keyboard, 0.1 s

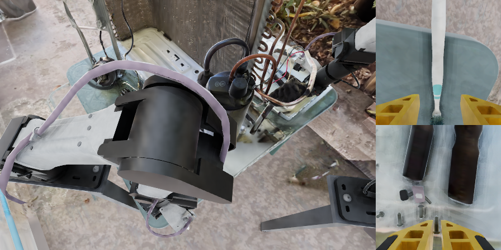R 368 679 472, -24 94 23, 73 2 68, 5. L -111 670 91, -2 100 -5, -70 -5 -71, 36. Camera 722, -6 89 45, 100 7 0

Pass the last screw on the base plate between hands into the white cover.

R> x2
